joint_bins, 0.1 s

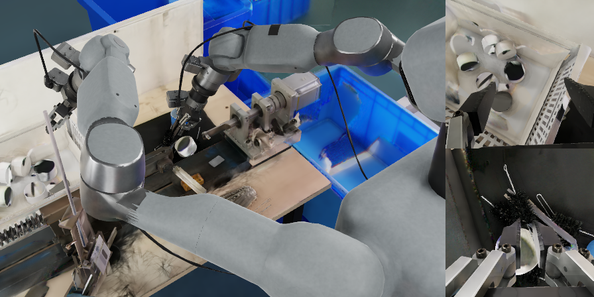R joints 29 87 -99 33 83 -23 -48, 703 55 59, 16 46 -87, 94 -35 -1, 16. L joints -36 -62 76 -54 -147 23 -60, 784 317 198, 50 29 -82, 50 -87 0, 74. Camera -205 541 1077, 56 -40 -72, -58 -81 0

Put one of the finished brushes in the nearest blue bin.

132 126 127 124 126 128 119 0 128 128 128 128 128 128 128 190
